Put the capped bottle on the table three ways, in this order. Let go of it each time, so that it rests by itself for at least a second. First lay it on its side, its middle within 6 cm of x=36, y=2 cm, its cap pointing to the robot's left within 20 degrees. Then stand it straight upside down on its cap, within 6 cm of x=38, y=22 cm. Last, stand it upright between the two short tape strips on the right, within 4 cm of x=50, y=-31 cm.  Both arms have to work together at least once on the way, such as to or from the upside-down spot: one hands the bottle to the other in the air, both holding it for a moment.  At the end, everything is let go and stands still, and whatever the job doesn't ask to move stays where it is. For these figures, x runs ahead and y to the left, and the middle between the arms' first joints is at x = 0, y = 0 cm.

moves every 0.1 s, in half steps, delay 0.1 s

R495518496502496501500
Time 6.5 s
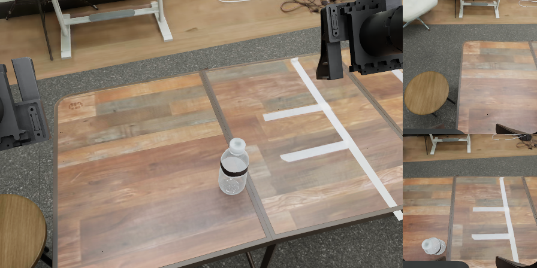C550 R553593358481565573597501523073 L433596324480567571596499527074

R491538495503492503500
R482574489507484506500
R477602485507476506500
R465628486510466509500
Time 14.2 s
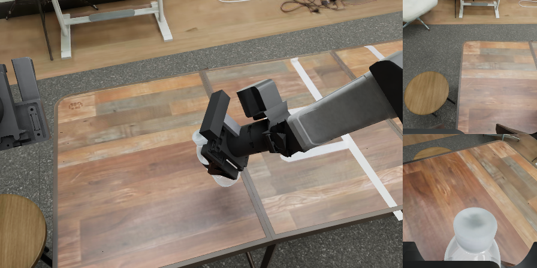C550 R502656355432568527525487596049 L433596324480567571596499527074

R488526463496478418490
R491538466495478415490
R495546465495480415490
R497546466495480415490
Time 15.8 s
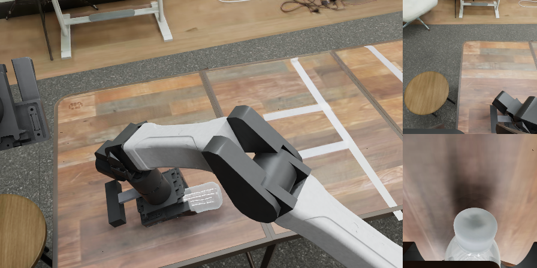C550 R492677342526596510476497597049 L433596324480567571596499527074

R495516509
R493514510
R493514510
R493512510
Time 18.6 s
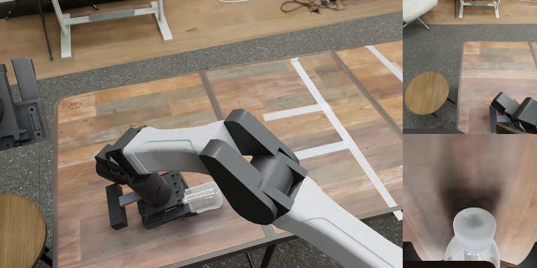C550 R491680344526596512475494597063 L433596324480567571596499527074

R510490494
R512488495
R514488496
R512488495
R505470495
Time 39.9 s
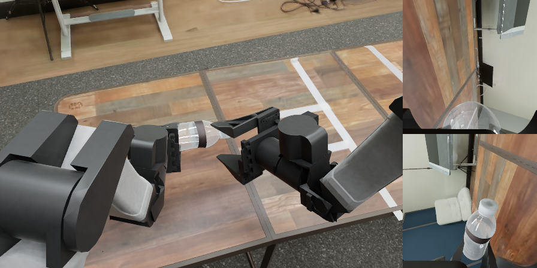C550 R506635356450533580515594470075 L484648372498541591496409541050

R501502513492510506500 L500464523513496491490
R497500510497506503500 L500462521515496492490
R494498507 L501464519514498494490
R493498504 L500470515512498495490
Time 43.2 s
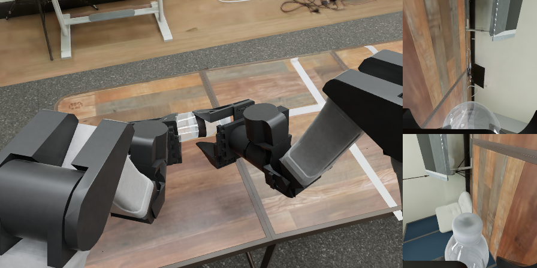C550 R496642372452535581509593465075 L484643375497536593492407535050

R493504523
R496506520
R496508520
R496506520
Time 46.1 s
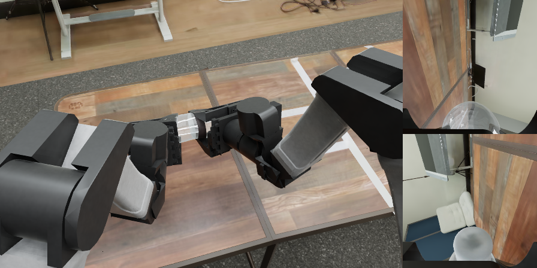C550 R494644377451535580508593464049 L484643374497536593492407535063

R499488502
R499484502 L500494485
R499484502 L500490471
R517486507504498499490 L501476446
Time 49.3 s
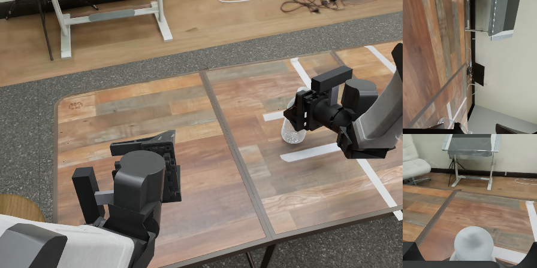C550 R555659400453528584588502548048 L485628346497537593492407536074

R496510505
R496510505
R497510503
R497508503
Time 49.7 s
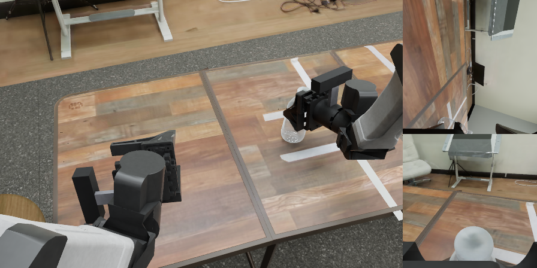C550 R555659401453527584587501548048 L485628346497537593492407536074

R497510503
R498510501
R498510499
R499508498
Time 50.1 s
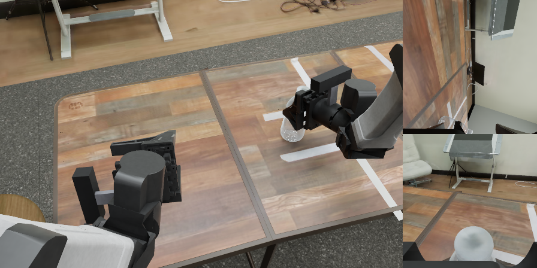C550 R555659402452526584587501549048 L485628346497537593492407536074

R499508496
R499508496
R499508496
R499508496
R499508496
R499508496
R499508496
R499508496
R499508496
R499508496
R499508496
R499508496
R501508496
R501508496
R501508496
R499508496
R499506496496500499527
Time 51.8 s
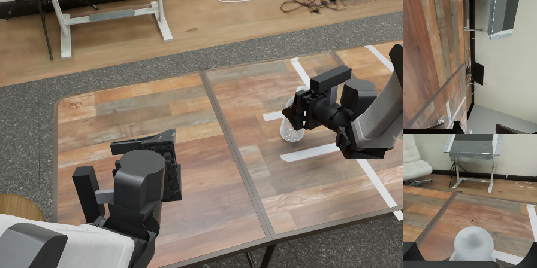C550 R555659402452526584587501550048 L485628346497536593491407536074

R501506496496502499527
R501506496496502499522
R501490504
R501478511510502501500
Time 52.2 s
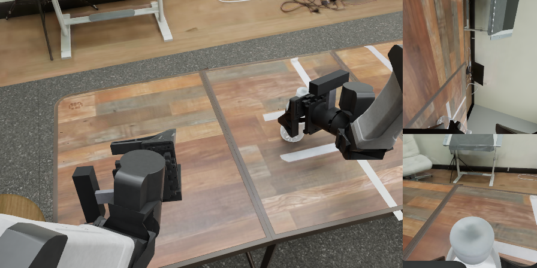C550 R555663400452531582587503549075 L485628346497536593491407536074

R503476511510500501500
R501476511510500501500
R508472492508500500500
R515468475508500500500
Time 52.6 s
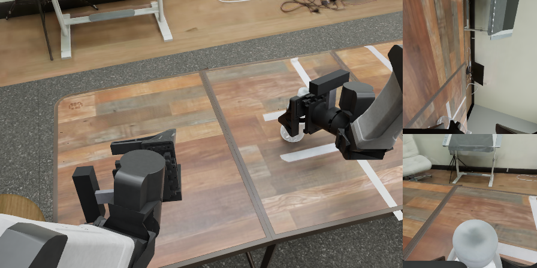C550 R555663400453530583587503549075 L485628346497536593491407536074

R528458454506500500500
R539436449510498501500
R535426458512496501500
R533408457515496500500
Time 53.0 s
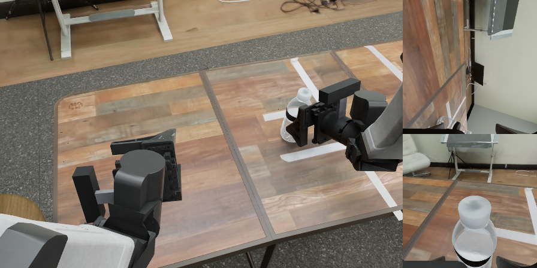C550 R560662391454533583588504547075 L485628346497536593491407536074

R530400452513494499500
R521402456508492500500
R514414471506492500500
R502452484500492500500
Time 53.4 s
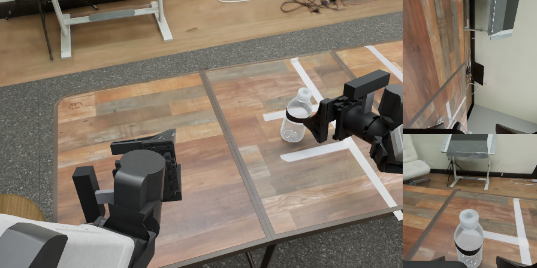C550 R566647385455527585589500547075 L485628346497536593491407536074

R495490482493494502500
R493510481491494504500
R496510484493496502500
R497504489495496503500
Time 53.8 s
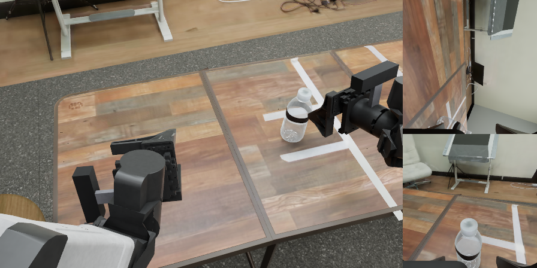C550 R566643384454526585588500548075 L485628346497536593491407536074

R496500493
R498498493
R499496498
R500492500
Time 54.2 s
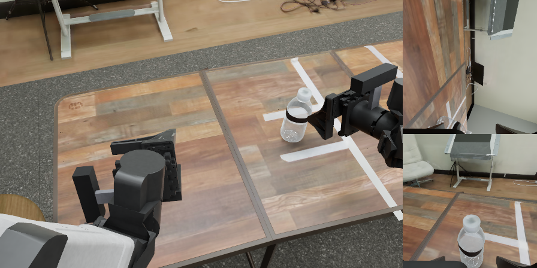C550 R566644383453528583587502549075 L485628346497536593491407536074

R500492500
R499492502
R499496502
hold
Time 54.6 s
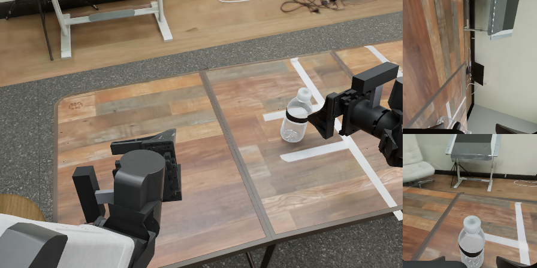C550 R566643382452528583587502549075 L485628346497536593491407536074

hold
hold
hold
hold
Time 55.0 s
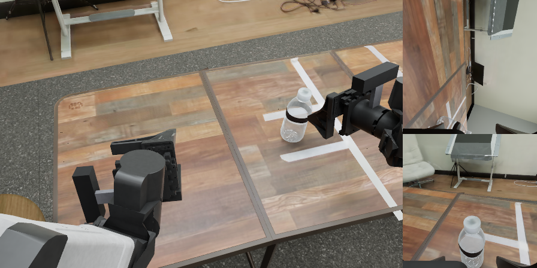C550 R566643382452528583587502549075 L485628346497536593491407536074

hold
hold
hold
hold
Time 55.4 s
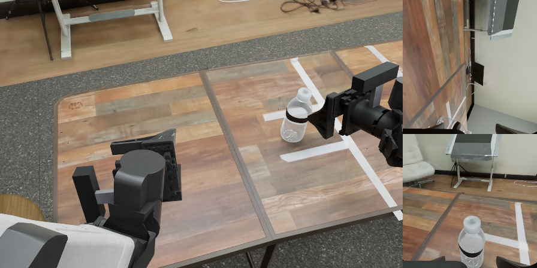C550 R566643382452528583587502549075 L485628346497536593491407536074

hold
hold
hold
hold
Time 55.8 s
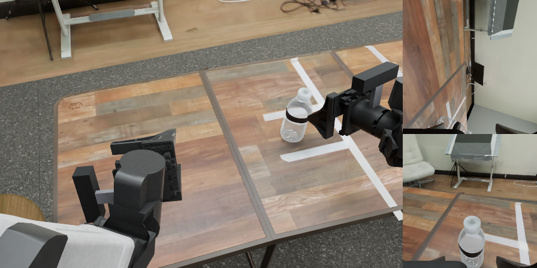C550 R566643382452528583587502549075 L485628346497536593491407536074

done
